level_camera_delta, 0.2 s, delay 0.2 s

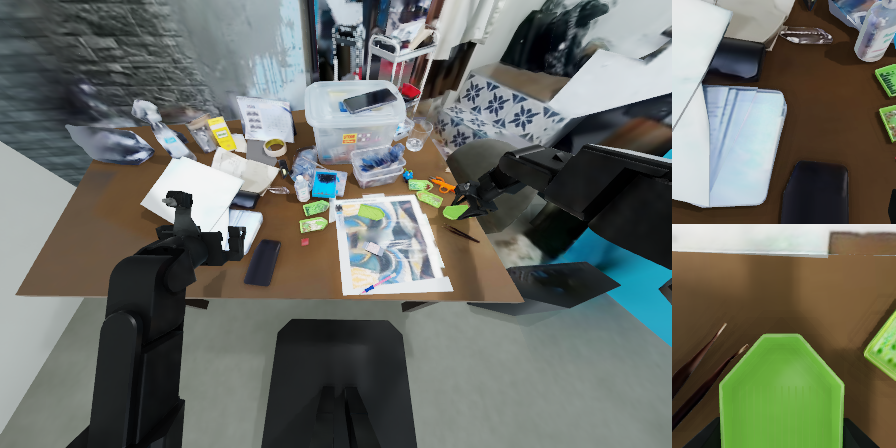R 406 549 367, -35 94 -4, -10 0 100, 50. L -254 388 206, 1 64 77, 100 1 -1, 99. Base. Camera 591, 0 87 50, 100 0 0

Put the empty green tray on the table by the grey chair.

R512519512501500499489 L500500500500500500500
